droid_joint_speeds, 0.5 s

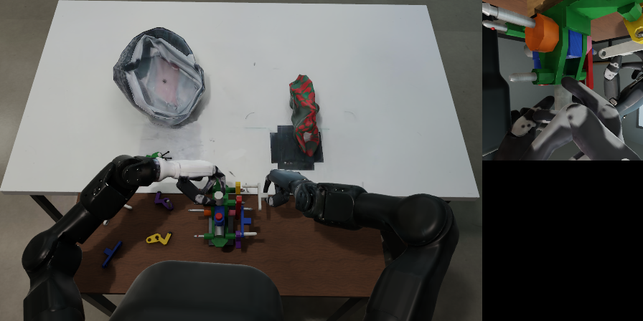R joints -92 -41 112 -3 64 26 -18, 485 -84 105, -15 80 -58, 99 14 -7, 13, tips -74 93 150, -80 131 159, -83 101 130, -110 121 131, -96 103 84. L joints -58 33 -39 12 -10 8 -48, 445 28 170, -63 -73 -28, 75 -66 1, 20, tips 65 100 154, 69 143 159, 74 111 130, 101 133 132, 88 112 84. Camera 28 -40 1102, 49 2 -87, 5 -100 1

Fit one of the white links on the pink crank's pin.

[-0.07, 0.06, 0.12, 0.02, 0.11, -0.08, -0.05, 1.00, 0.000, 0.000, 0.000, 0.000, 0.000, 0.000, 0.000, 0.000, 0.000, 0.000, 0.000, 0.000, 0.000, 0.000, 0.000, 0.00, 0.00, 0.00, 0.00, 0.00, 0.00, 0.00, 1.00, 0.000, 0.000, 0.000, 0.000, 0.000, 0.000, 0.000, 0.000, 0.000, 0.000, 0.000, 0.000, 0.000, 0.000, 0.000]
